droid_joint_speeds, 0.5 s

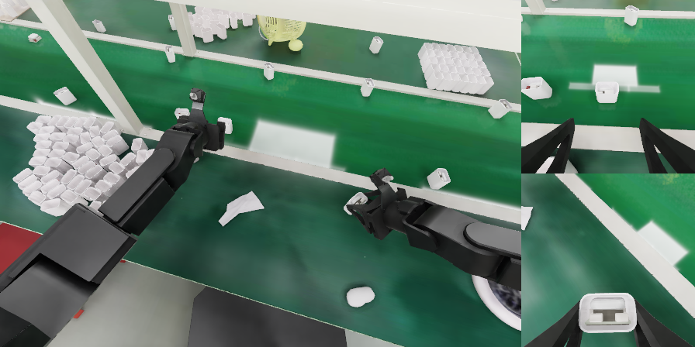R joints -20 58 72 -111 -48 -20 18, 433 -203 80, 56 43 -71, 61 -79 1, 44. L joints 19 -22 -35 86 29 18 -35, 641 164 110, 80 -17 -57, -21 -98 0, 66. Torso joints 40. Base. Camera 218 24 593, 50 1 -87, 1 -100 0

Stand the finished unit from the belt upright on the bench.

[0.17, 0.02, 0.03, 0.16, 0.05, 0.04, -0.28, 0.70, 0.00, 0.00, 0.00, 0.00, 0.00, 0.00, 0.00, 0.33, 0.000, 0.000, 0.000, -0.003]
